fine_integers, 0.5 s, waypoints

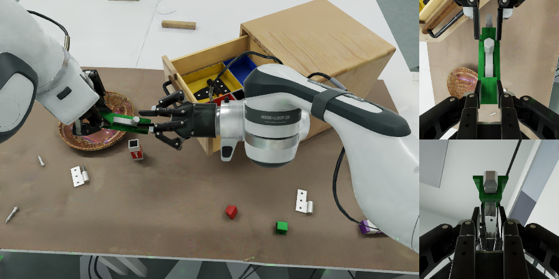R 383 160 378, 3 100 -7, -95 0 -32, 26. L 374 242 396, 33 -8 -94, -94 -2 -33, 25. Camera -2 -3 862, 57 3 -82, 5 -100 0
38306,16001,37844,-13925,10229,9142,2552,37397,24170,39593,-20759,20698,-4349,2459

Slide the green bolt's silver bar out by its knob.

37935,16474,37942,-13986,10215,9219,2536,37203,23560,39451,-20628,20843,-4360,1306
